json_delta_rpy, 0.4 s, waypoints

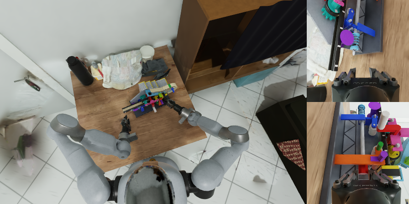R 562 -107 84, 65 76 3, -4 -1 100, 24. L 424 155 77, 81 -3 -59, -57 -30 -77, 35. Camera 78 -21 1264, 36 -2 -93, -8 -100 -1

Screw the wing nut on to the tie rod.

{"right": {"grip": 0.00}, "left": {"position": {"x": -18.2, "y": 9.9, "z": -9.5}, "rotation": {"roll": -2.0, "pitch": 10.8, "yaw": 13.5}}}
